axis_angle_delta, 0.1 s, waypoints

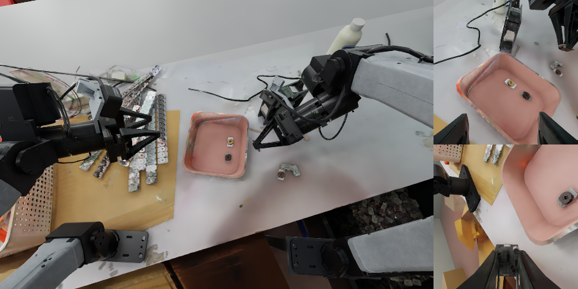R 237 -88 146, -30 78 -55, 45 -40 -80, 16. L 245 157 190, 44 -81 -39, -80 -55 23, 53. Camera 56 -4 554, 39 4 -92, 5 -100 -2

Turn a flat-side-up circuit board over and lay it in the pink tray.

right position: 1.1 4.8 2.0; rotation: 0.68 0.53 -0.51 24.4; gripper: 1.0
left position: 0.0 -5.4 -0.9; rotation: -0.48 -0.55 -0.68 21.7; gripper: 5.2
